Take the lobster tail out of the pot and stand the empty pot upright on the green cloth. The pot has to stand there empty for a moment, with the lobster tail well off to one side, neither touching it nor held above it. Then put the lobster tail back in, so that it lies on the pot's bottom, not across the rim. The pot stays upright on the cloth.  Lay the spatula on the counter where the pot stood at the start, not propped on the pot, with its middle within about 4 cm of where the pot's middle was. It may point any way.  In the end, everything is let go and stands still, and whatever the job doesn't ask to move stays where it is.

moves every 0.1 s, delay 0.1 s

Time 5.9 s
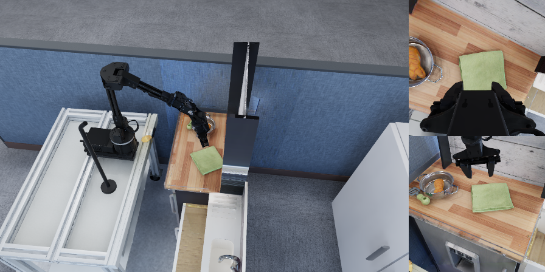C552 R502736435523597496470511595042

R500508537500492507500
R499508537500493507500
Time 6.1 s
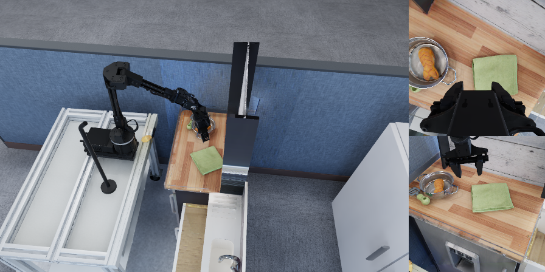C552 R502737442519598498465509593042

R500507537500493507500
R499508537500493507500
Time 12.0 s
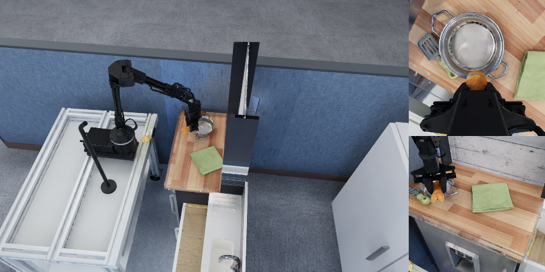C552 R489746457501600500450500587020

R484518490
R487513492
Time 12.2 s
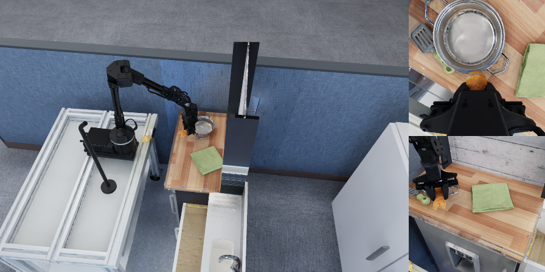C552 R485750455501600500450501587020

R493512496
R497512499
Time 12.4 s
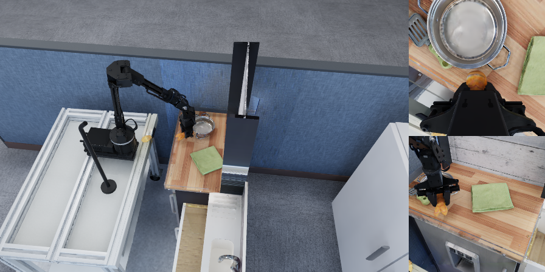C552 R484751454501600500450501587020

R496513500501500501490
R496512500
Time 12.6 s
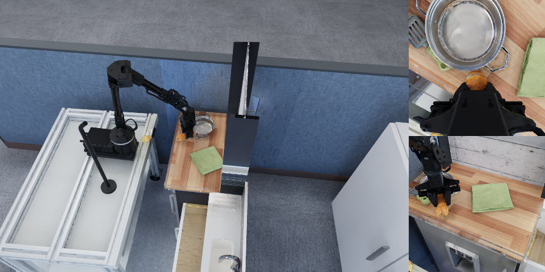C552 R485752454503600500450501587020

R496512500
R497511500
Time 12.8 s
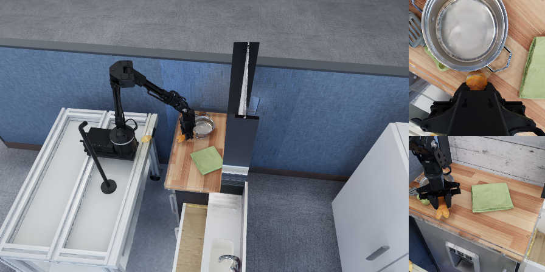C552 R484754454502600500450501587020

R496509500
R496508500
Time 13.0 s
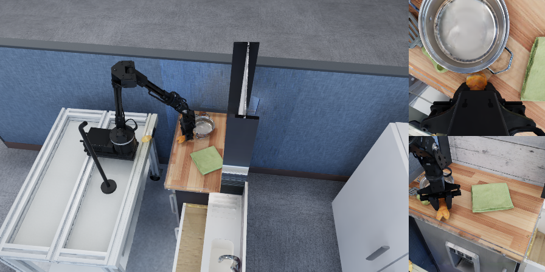C552 R484755453502600500450501587020

R496508500
R496507500500500502522
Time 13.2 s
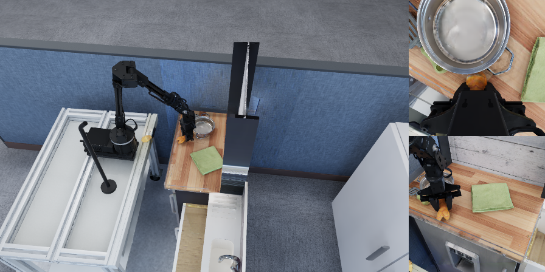C552 R484756453502600500450501587020

R496505500500500502522
R497503500501500501517
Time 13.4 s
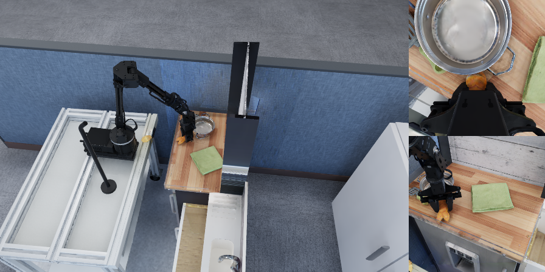C552 R484757453501600500450501587031

R497503500
R497503500
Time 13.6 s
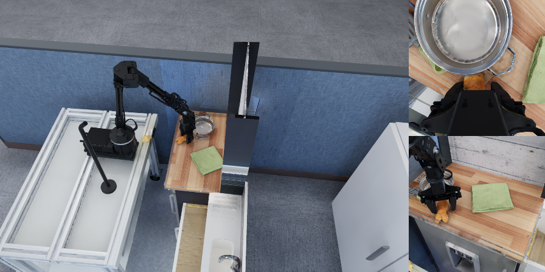C552 R484757453501600500450500586040

R497503500
R498502501
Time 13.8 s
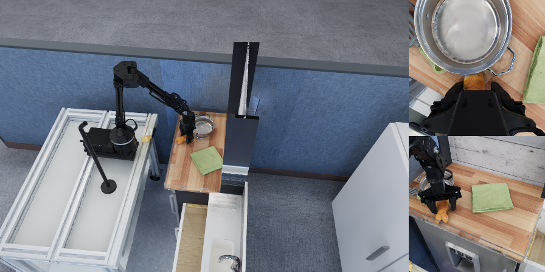C552 R484757453501600501450500586040

R499502500
hold
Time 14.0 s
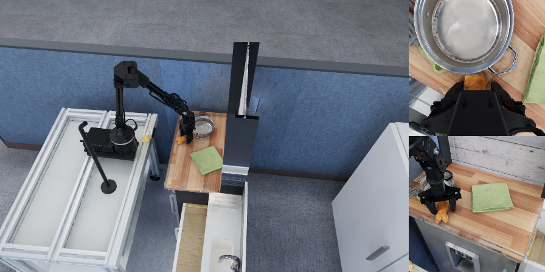C552 R484757453501600501450500586040

hold
hold
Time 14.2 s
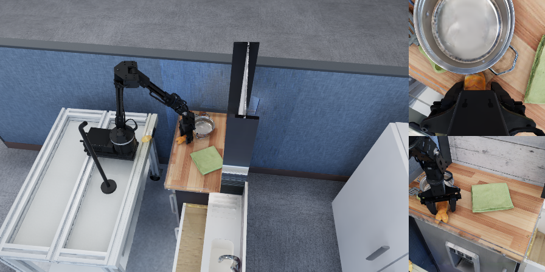C552 R484758453501600501450500586040

hold
R501481500499499499500
R502463500
R517463503500496498491
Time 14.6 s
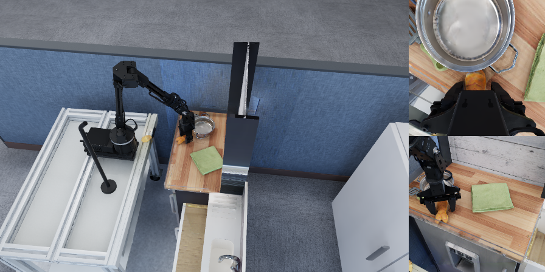C552 R483755453499600501450499586040

R533472506500493497491
R529482504499494499494
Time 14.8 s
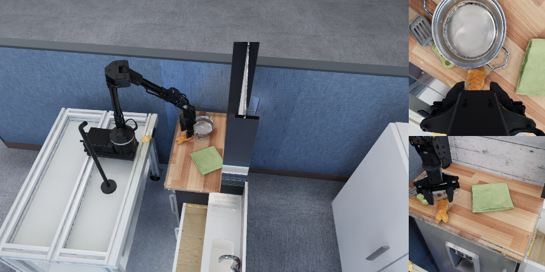C552 R488746455502600502446499584033

R528493504499494500500
R530498504499494500500
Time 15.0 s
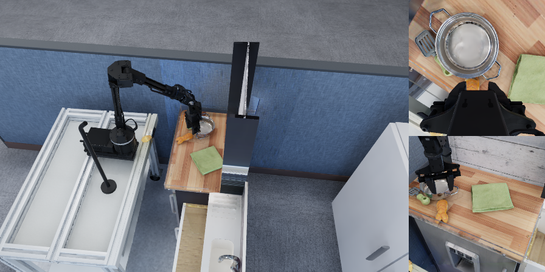C552 R492745456501600502444499583032

R529500504499495500500
R524500504499496500500
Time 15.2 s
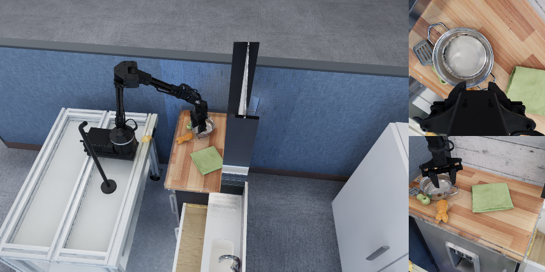C552 R497745457501600502441499580032

R514499502
R511499501499498500500
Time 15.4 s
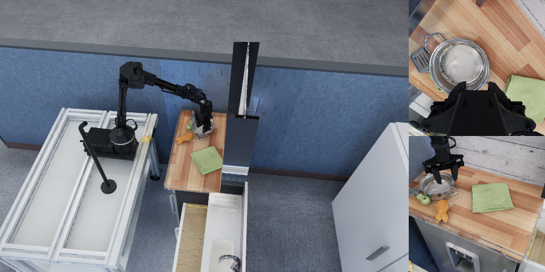C552 R501746457501600502439499579032

R512499501499497500500
R513499501499497500500
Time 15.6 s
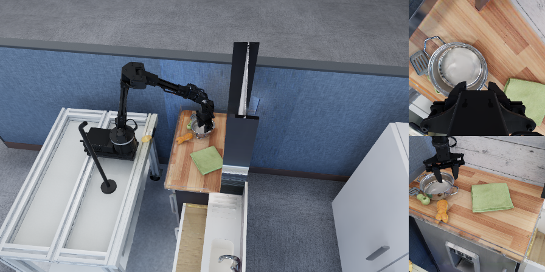C552 R503746458501600502438499578032

R511499501
R510499501499498499500
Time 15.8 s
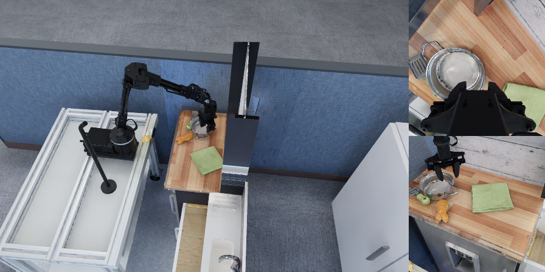C552 R505746458501600502437499578032

R509498501
R509498501499498500500
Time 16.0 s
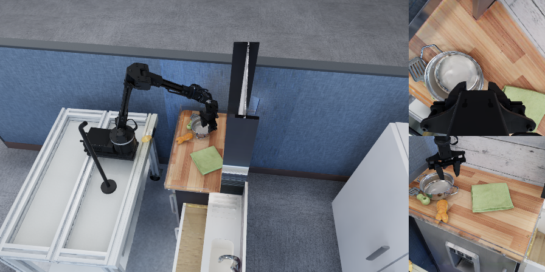C552 R507746458502600502437500577032

R509499501
R507499500
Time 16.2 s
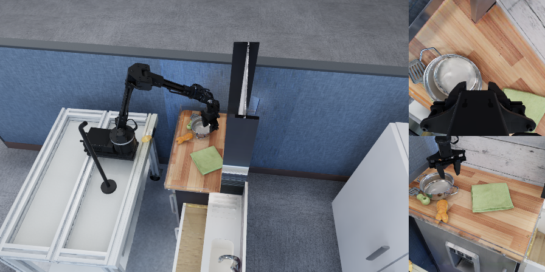C552 R508746459502600502436500577032

R503498499
R501497499
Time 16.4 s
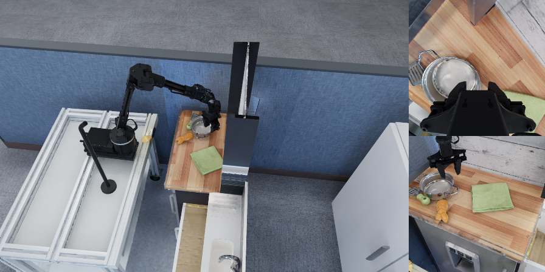C552 R508747459502600502436500577032

R502496499
R502497499
R502497499
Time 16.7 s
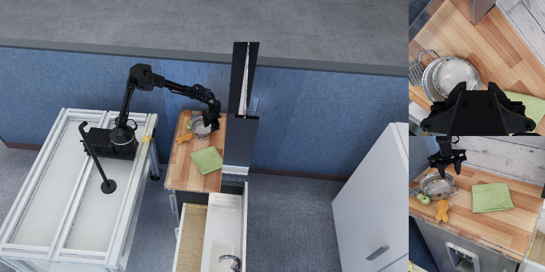C552 R508747459501600502436499577032

R502498499
hold
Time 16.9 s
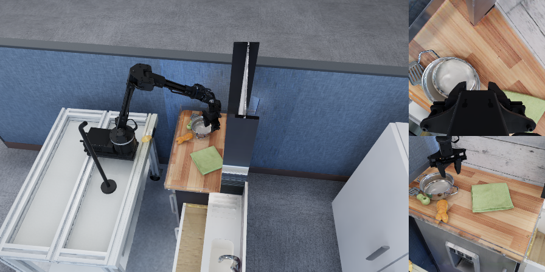C552 R509746459501600501436500576032

hold
hold
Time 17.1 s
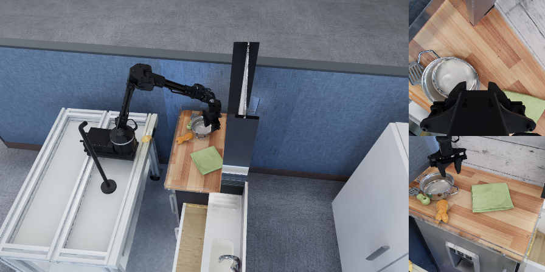C552 R509746459501600501435500576032

hold
R498513500
R496526500
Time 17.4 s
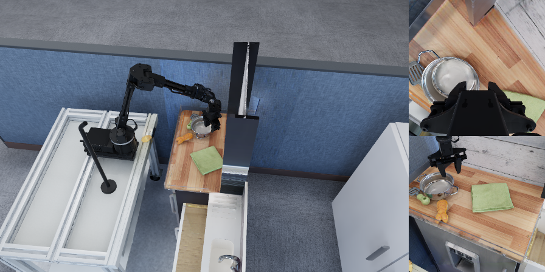C552 R509746459501600501435500576032

R496528500
R495525499
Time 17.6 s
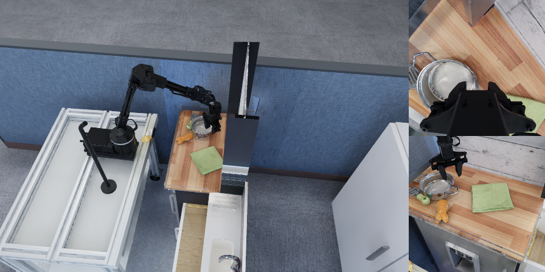C552 R509752458501600501436500576032

R498514500501500501467
R497507499501500501467
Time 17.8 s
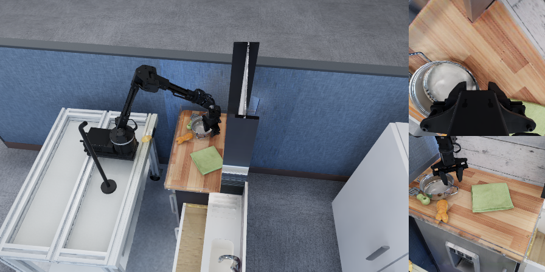C552 R509754458501600501435500576025

R498503500501501500481
R498503500500501500492
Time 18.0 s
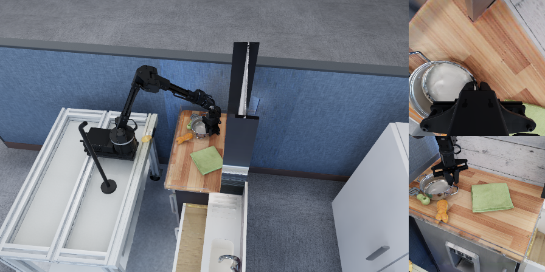C552 R509755458501600501434500575008

R498503500500501500492
R498503500501501500492
R499492500
R500481501
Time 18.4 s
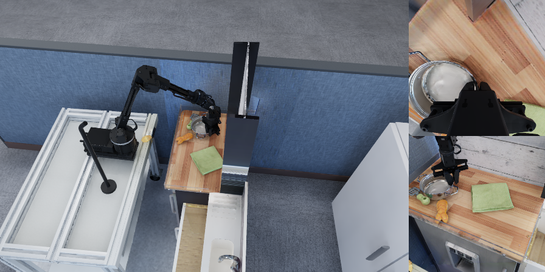C552 R509755458501600501435500576008

R501473500
R502466500499501499492
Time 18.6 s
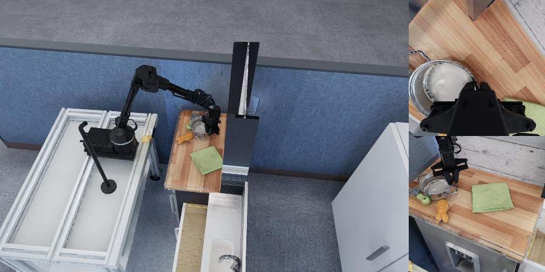C552 R508753458500600501435499576008

R503476501
R504487501
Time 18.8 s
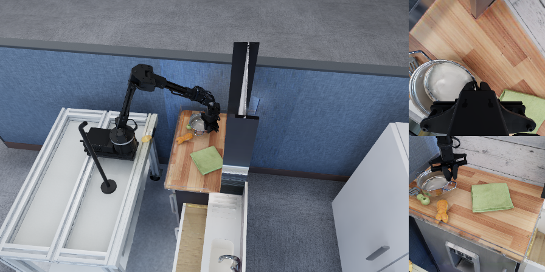C552 R507748458499600501435499576008

R503494501
R502495501
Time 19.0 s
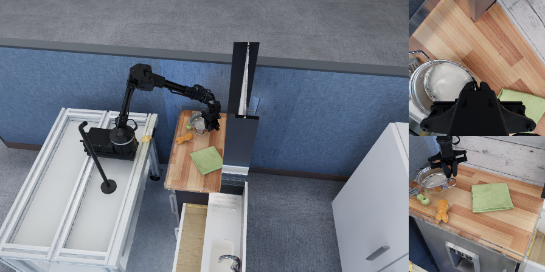C552 R508747458500600501435499576008

R502495500
R502495501
R502496501
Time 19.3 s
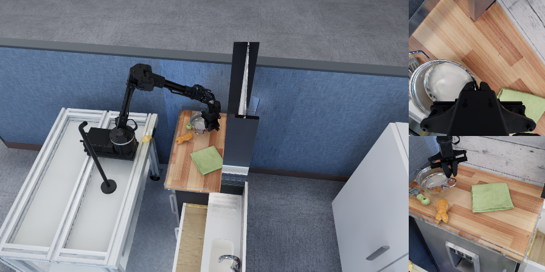C552 R508747458500600501435499576008

R502497501
R501498501
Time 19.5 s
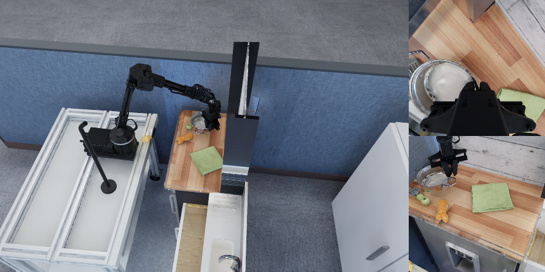C552 R508746458500600501435500576008

hold
hold
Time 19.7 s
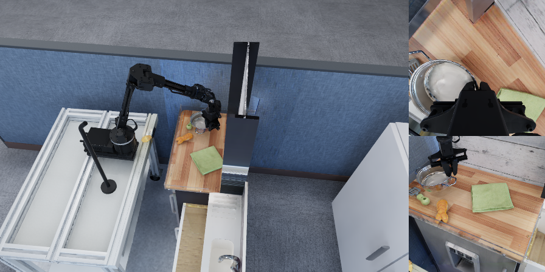C552 R508746458500600501435500576008

hold
R501501488501500499492
R502502475
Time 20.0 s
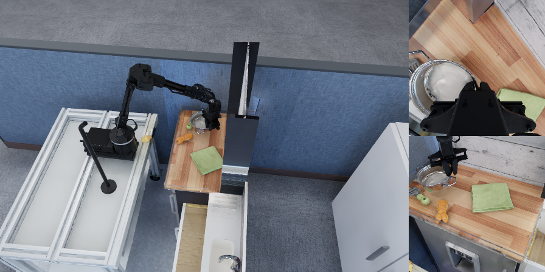C552 R508746458501600500435500576008

R503503463501500500492
R503503459501501502492
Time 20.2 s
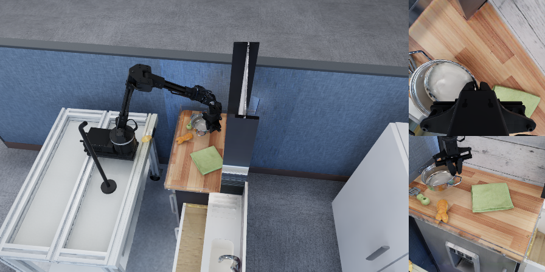C552 R509745453501600500434501575008

R501504471501502502492
R502504472
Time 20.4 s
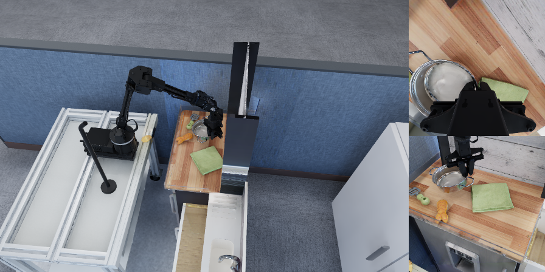C552 R510745445502600500434501575008

R503502468
R502502472
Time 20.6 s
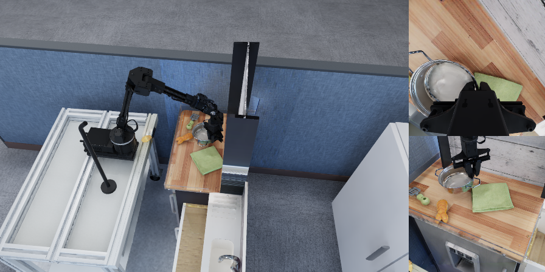C552 R511745440502600500434501575008

R503502470
R502503468
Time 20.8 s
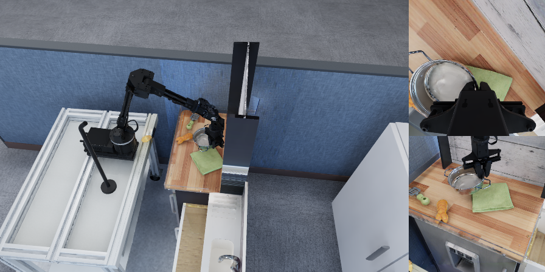C552 R511745434502600500434502575008

R503503472
R502507474
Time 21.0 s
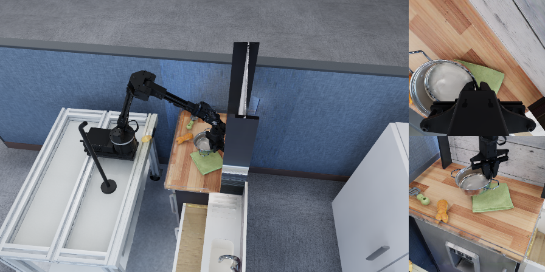C552 R512745426502600500435502576008

R503509478
R503510479
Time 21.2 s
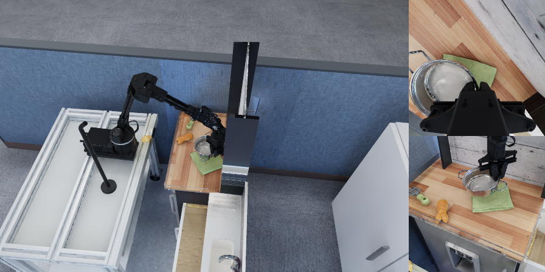C552 R513745424502600500434502575008

R502508483501501500492
R500510491
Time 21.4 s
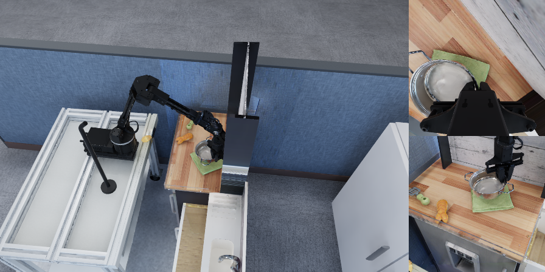C552 R514747419502600499435502576008

R499512497
R498513498
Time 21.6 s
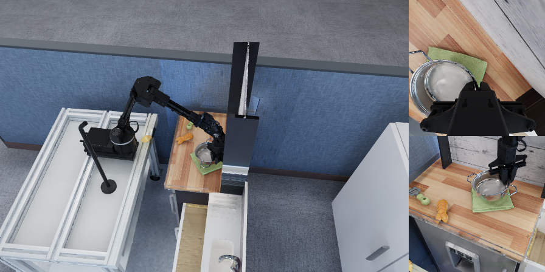C552 R513748418501600500435501576008

R498513500
R498512499
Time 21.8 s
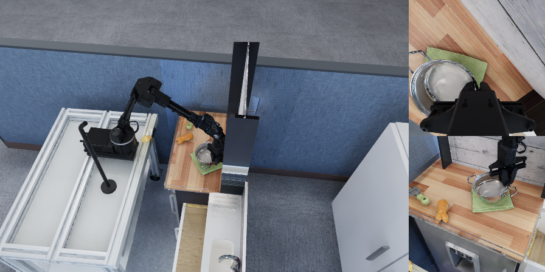C552 R514749418501600499435501576008

R497513499
R496512499
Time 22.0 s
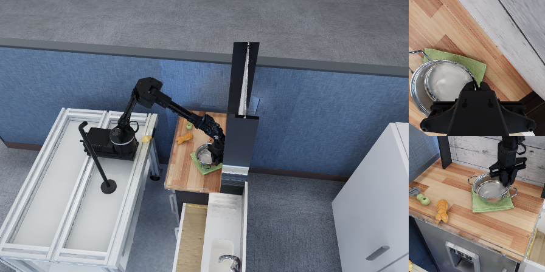C552 R514750418502600499435502576008

R497511500
R498508500502500501518
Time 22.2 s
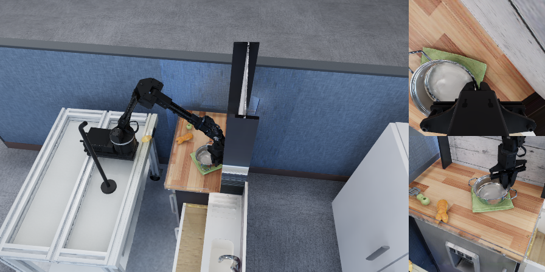C552 R514751418502600499435502576008

R498506500502501501518
R497505500502501501514
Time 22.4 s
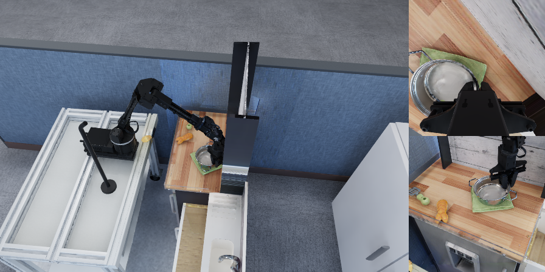C552 R514752418502600500435501576016

R498506500
R498506500
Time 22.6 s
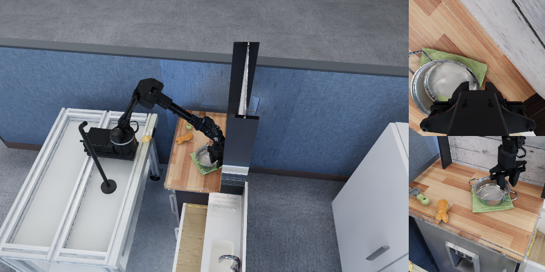C552 R514752418502600500435501576024

R497505499
R498504499
